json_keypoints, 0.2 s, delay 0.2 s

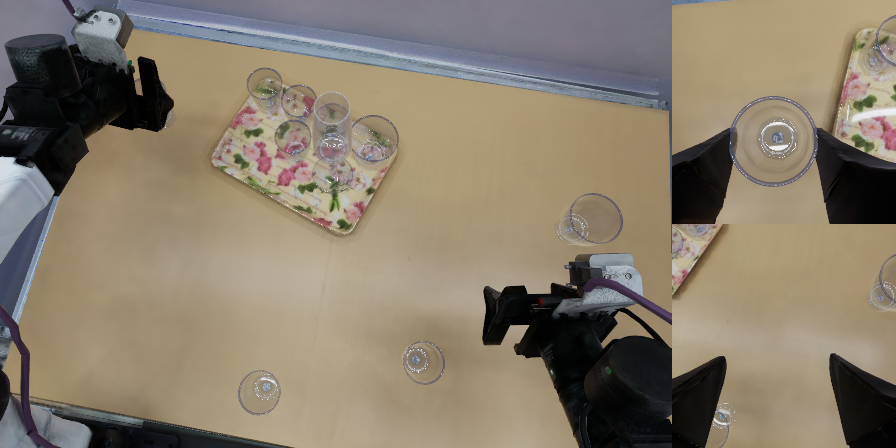R 324 -240 208, 84 17 -52, 20 -98 -1, 83. L 542 340 148, 80 -7 -59, -9 -100 1, 62. Camera 234 -11 757, 24 4 -97, 16 -99 0
{"right": {"points": [223.2, -260.3, 270.2, 313.6, -189.1, 208.5, 333.9, -290.0, 207.6]}, "left": {"points": [445.1, 348.9, 218.4, 538.2, 299.4, 148.0, 545.2, 380.9, 147.4]}}

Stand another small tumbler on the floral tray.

{"right": {"points": [223.4, -260.4, 270.4, 313.5, -189.1, 208.5, 333.9, -290.0, 207.6]}, "left": {"points": [432.4, 289.0, 246.6, 527.1, 243.0, 180.5, 535.9, 307.2, 180.2]}}
